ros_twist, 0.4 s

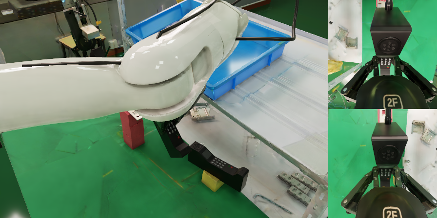R 401 -204 235, 2 41 -91, 100 0 2, 37. L 401 223 240, 4 -35 -94, -100 0 -4, 37. Camera 2 -675 817, 49 59 -64, 77 -64 -1

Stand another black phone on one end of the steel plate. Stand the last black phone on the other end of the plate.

right_twist: {linear: {x: 0.010, y: 0.116, z: 0.092}, angular: {x: 0.56, y: -0.02, z: -0.01}}
right_gripper: {position: 0.024}
left_twist: {linear: {x: 0.006, y: -0.117, z: 0.090}, angular: {x: -0.53, y: -0.01, z: 0.02}}
left_gripper: {position: 0.024}
